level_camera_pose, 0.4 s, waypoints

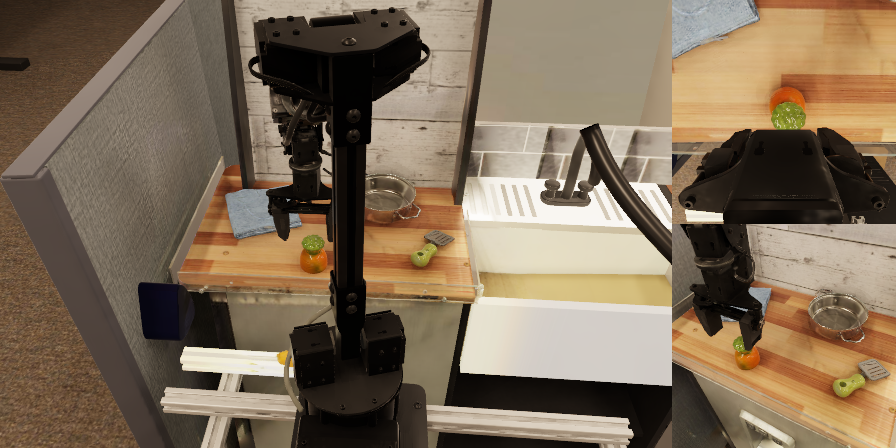R -39 451 562, 0 100 -4, 100 0 -7, 50. Camera 523, -1 62 78, 100 1 0
R490613391500600496600500493050

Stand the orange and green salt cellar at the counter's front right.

R491621393499600498600501492050
